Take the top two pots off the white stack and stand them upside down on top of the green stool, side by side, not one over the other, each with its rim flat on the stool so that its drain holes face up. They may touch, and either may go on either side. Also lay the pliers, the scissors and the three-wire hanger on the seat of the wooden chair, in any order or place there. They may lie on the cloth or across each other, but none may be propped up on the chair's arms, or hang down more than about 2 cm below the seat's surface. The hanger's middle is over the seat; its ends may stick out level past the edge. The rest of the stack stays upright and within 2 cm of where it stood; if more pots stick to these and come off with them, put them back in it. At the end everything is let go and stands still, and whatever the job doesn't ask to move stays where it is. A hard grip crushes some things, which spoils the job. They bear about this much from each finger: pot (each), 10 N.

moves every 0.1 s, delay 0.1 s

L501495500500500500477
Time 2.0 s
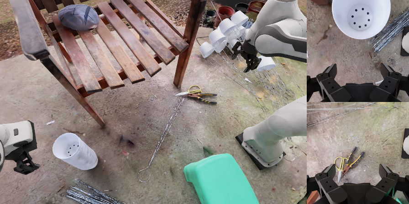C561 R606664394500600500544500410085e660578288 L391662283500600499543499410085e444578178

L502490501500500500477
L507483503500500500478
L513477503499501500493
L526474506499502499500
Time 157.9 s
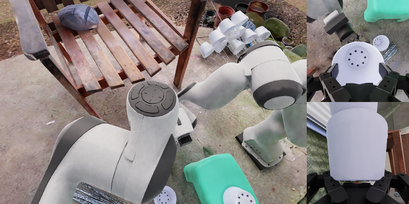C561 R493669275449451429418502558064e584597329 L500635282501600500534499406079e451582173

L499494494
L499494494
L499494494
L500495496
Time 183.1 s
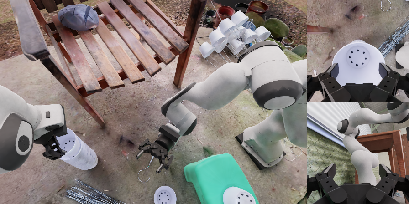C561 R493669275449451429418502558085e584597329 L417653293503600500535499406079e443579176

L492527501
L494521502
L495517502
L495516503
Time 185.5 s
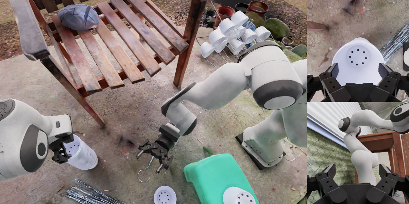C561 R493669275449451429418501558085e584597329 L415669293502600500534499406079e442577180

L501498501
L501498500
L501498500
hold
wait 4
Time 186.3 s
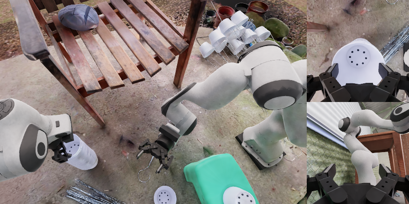C561 R493669275449451429418501558085e584597329 L415668294503600501534500406079e443577180

L500499499499500500495
L500499499499500500495
L500500499499500500495
hold
hold
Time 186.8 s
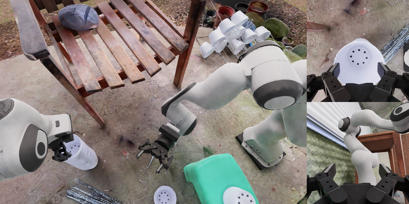C561 R493669275449451429418501558085e584597329 L415668294503600501534500406074e443577180

hold
L500500500
L500500500
hold
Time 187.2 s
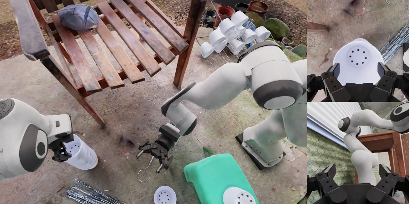C561 R493669275449451429418501558085e584597329 L415668293503600500534499406074e443577180

hold
hold
R502502503 L500497501500500500488
R504503505 L500493500500500500488
R509506512 L505487498500500500489
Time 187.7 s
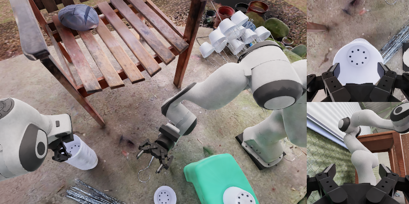C561 R493669275449451429418501558085e584597329 L416667293503600500534499406062e443577180

R513509518 L510483495
R520512526 L522481489
R526514531 L534480484
R523511525500497502500 L530484485
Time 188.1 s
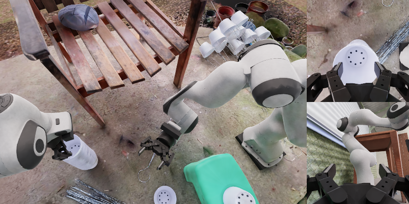C561 R495671279447452430419502559085e584597331 L418664293503600498532497405062e443578179

R521511523500497502500 L535489482503498501500
R520510520499497502500 L539495479503498501500
R521510520499497502500 L544500476503498500500
R520510519499497502500 L546506474503498501500
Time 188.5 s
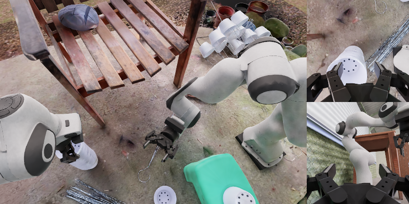C561 R500675287448452430419502559085e584598335 L431660289503600497532496405062e445581172

R519510518500497502500e497508515 L546509474503497501500
R518508516500497502500e498507514 L545511474503497501500
R515506512499497502500 L533510478503497501500
R513503509499497502500 L531511479504497500500
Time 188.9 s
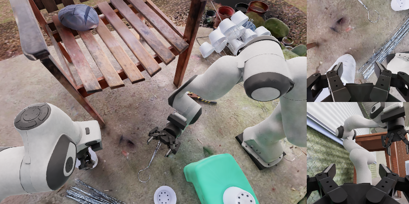C561 R503677292448452430419501559085e583599337 L443662284503600497532496405062e445585166

R512503505499497502500 L533513479504497500500
R512503504499497502500 L538515478503497500500
R511502504499497502500 L531513482503497501500
R510502503499497501500 L531514482504498501500
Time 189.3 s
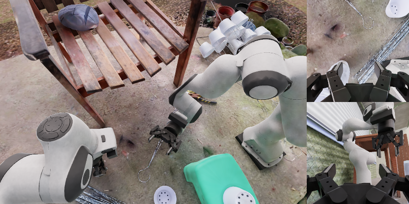C561 R504678293448451430419501559085e583600339 L456665278503600497532496405062e443588162

R509502503499497501500 L532515483504497500500
R509501502499497501500 L536517482504497500500
R509501502499497501500 L528515485505497500500
R509501502499497501500 L527516486505497500500
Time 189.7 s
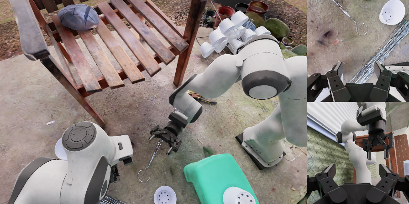C561 R504678293449451430419501559085e583600339 L467669273502600495531495405062e442589159

R507502503 L528518486505497500500
R505502503 L532521484506497500500
R502501501 L525518487506497500500
L524521486505497500500
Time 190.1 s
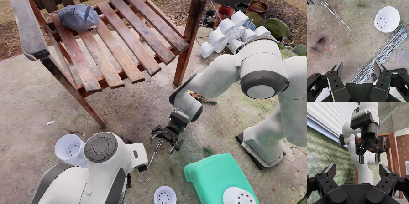C561 R506678294450450429418501557085e583601339 L476673269502600496531495405062e441590158

L525523486505497499500
L528527484504497499500e494506492
L522523488504497500500e495505494
L522525488504497500500
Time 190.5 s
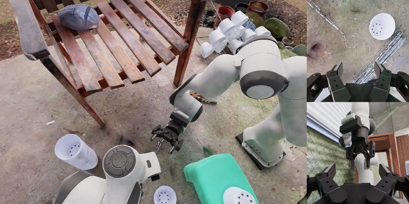C561 R506678294450450429418501557085e583601340 L486679263502600497531497405062e440591157

L523527487504497499500
L527531484503497499500
L521527487502497499500
L522527486502497499500
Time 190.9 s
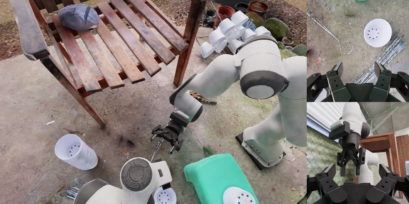C561 R506678294450450429418501557085e583601340 L494686259501600498531498405062e441591157

L524528487502497499500
L528531485502497499500
L523525488502497499500
L524526487502497499500e506491513
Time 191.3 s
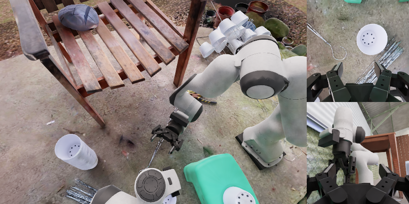C561 R506678294450450429418501557085e583601340 L500693254501600499531498405062e441589159

L524525489502497499500e509491515
L523526491502497499500
L518521495502496499500
Re502500505 L515518499502496499500
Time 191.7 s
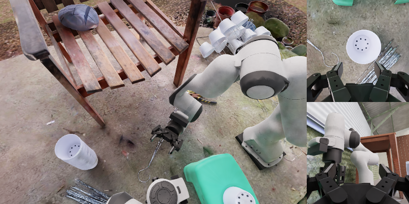C561 R506678294450450429418500557085e583601339 L508702248500600499531499405062e444587162

Re502500505 L513515502502496499500
L511514503502496499500
R499501503 L510512503502496499500
R500501504 L508510503502496499500
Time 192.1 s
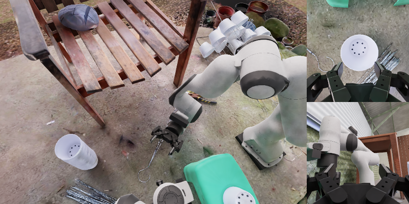C561 R506678293451450429418500557085e583601340 L511706247500600499531499405062e447586165

R500501504 L506508504502497499500
L505507504502497499500
L504508505502496499500
L504509505502496499500
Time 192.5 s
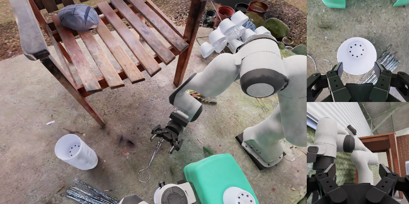C561 R506678295450450429418501557085e583601341 L513708246499600498531499405062e449585168

R500500498 L503507506502496499500e507501503
L502504506502496499500e505501501
L500502507503497499500
L499500507503497499500
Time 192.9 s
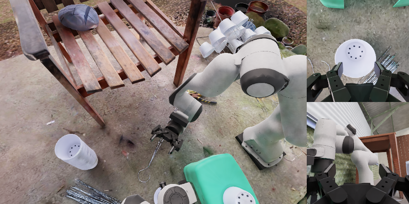C561 R506678294450450429418501557085e583601341 L514710246499600498532498405062e451585169

L499500507503497499500
L498500507503497499500
L498500507503498499500
L497501505503498500500
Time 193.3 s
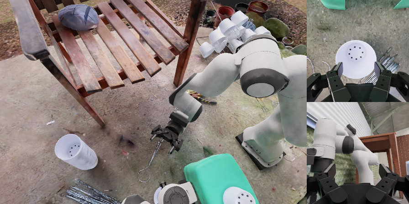C561 R506678294450450429418501557085e583601341 L514710246500600498533499406062e451585169

L496501503
L496502502
L497501501
L498501500
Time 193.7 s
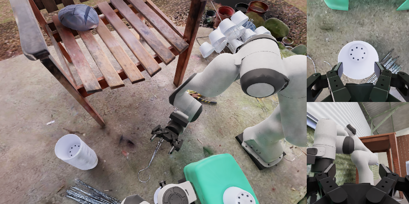C561 R506678294450450429418501557085e583601341 L514710247500600500534500406062e451585169

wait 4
L500502501
L499505501
L499513501
L499518501
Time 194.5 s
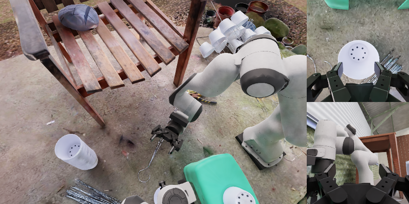C561 R506678294450450429418501557085e583601341 L514712247500600502534502406062e452585169

L500517500
L501516499
L503513498496501498500
L504512497496501498500
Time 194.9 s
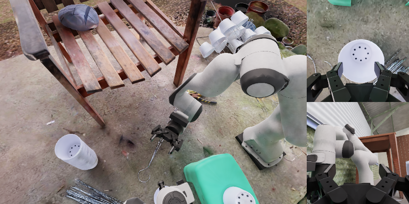C561 R506678294450450429418501557085e583601341 L512716248498600504535505407062e455586169

L504511497496501498500
L505511497496502498500
L505511497496502498500
L506508497495502497500
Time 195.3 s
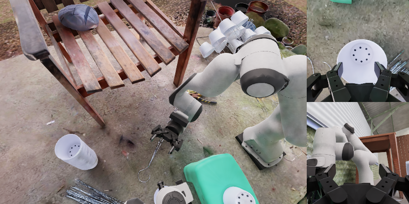C561 R506678294450450429418501557085e583601341 L512719248498600504536505407062e457586171

L506505497495503497500
L507502497495503497500e503494513
L508501496496503497500e502495511
L508500496496503497500
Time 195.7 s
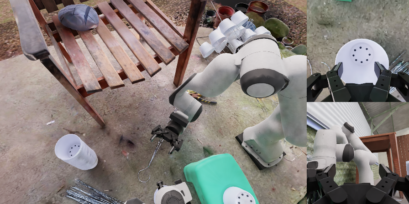C561 R506678294450450429418501557085e583601341 L512721248498600503536504407062e459586173

L507500497496503498500
L507500497497502498500
L507500496497501498500
L505500495497501499500
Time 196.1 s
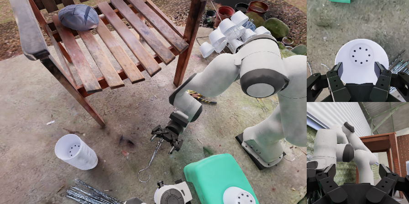C561 R506678294450450429418501557085e583601341 L512721249499600502535503406062e459585174

L504501495
L502501495
L500501497
L497500501
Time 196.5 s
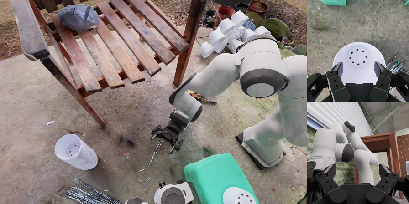C561 R506678294450450429418501557085e583601341 L514721246501600499533499406062e459584176

L496499504
L496499504
L496499504
L496499503
L497499503
L497499503
L497499503
L497500502
L497500502
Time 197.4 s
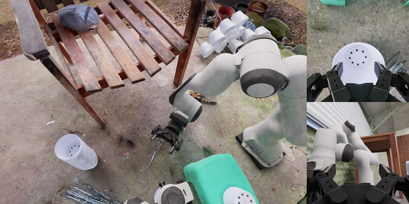C561 R506678294450450429418501557085e583601341 L514721247501600499534499406062e459584176

L497500501
L498500501
hold
hold
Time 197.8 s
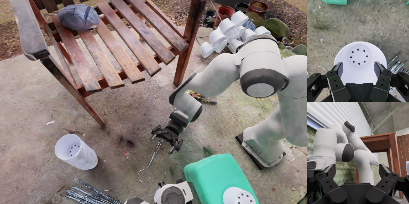C561 R506678294450450429418501557085e583601341 L513721248500600500534500406062e460585175

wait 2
L500500498
L501500497
L501500497
L501500496
L501500497
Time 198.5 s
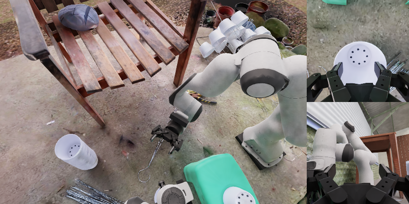C561 R506678294450450429418501557085e583601341 L514721247500600500534500406062e460585175

L501500498
hold
hold
hold
L500500499500499500517
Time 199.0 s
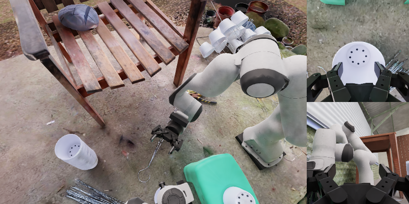C561 R506678294450450429418501557085e583601341 L514721247500600500533500406062e459585175

L500500499500499500517
L500500499500499500516
hold
hold
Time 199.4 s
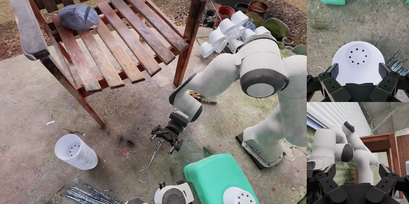C561 R506678294450450429418501557085e583601341 L514721247500600500534500406079e459585174

hold
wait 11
L500499500
L500496500
L500492500
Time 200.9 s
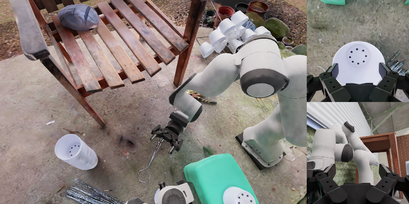C561 R506678294450450429418501557085e583601341 L514721246500600500534500406079e458585174

L500487501
L500487501
L500488502
L500492503
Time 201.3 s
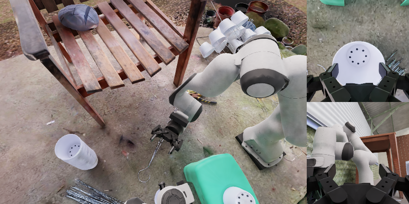C561 R506678294450450429418501557085e583601341 L514718246501600499534499406079e456584174

L499495504
L499497505
L499498505
L499498505
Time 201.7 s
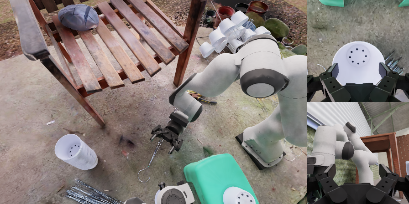C561 R506678294450450429418501557085e583601341 L514717245501600499534499406079e455584173

L499497505
L500498504
L501498503
L502498502
L502499501
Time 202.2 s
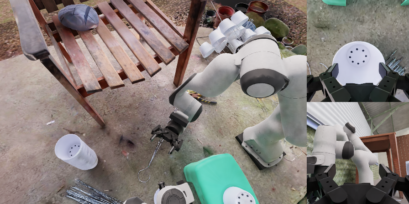C561 R506678294450450429418501557085e583601341 L513717247499600500534501406079e455585172

L503499500
L503499499
L503500499
L502500499
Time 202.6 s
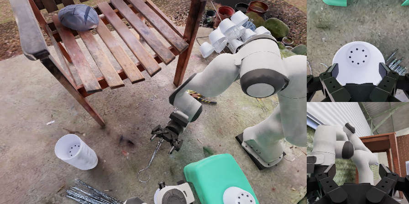C561 R506678294450450429418501557085e583601341 L514717247499600501534501406079e456585172

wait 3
L500497500
L500494500
L500485500
L500477500
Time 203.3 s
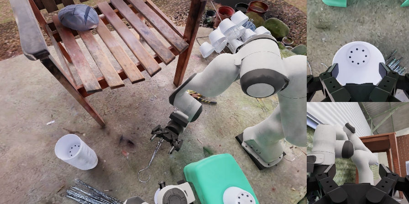C561 R506678294450450429418501557085e583601341 L514716247499600500534500406079e455585171

L500465500
L499457500
L499463500
L498461501503500499500
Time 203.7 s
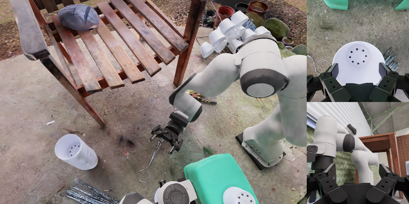C561 R506678294450450429418501557085e583601341 L514705247500600498534498406079e449585168

L497460502503500500500
L497458502
L497455502
L498453502
